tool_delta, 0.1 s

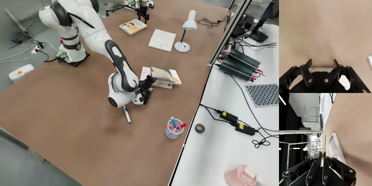R 141 753 664, 70 24 67, -17 97 -17, 12. L 81 853 1565, 0 100 0, 71 0 -71, 88. Camera 862, 5 80 59, 100 -6 0

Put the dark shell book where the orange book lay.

R492482504500496500489 L501499486500500500501
